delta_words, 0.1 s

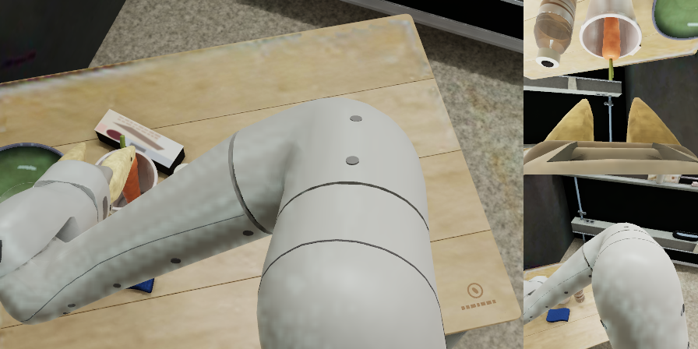R -210 833 418, 8 62 78, -100 0 10, 57. Camera 1071, 0 91 42, 100 0 0

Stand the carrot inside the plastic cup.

R up 3 tipaway 0 open 1
